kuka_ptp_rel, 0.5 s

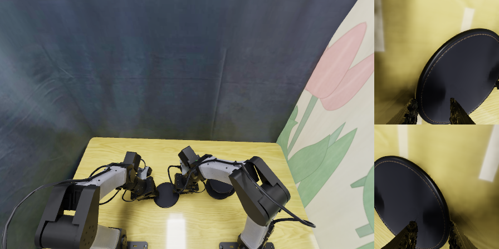R joints 37 99 53 -28 -26 33, 223 30 20, -7 48 -87, 10 -87 -49, 30. L joints -6 81 35 -37 28 -18, 206 128 21, 4 -49 -87, 16 -86 49, 30. Camera -116 -5 816, 68 -1 -74, 0 -100 1

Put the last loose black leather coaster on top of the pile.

R: PTP_REL {A1 -10.37, A2 -10.55, A3 -0.91, A4 -11.68, A5 -1.31, A6 -4.48}
R: GRIP(30.8)
L: PTP_REL {A1 -13.31, A2 3.89, A3 13.35, A4 -5.06, A5 -2.10, A6 -7.97}
L: GRIP(29.6)
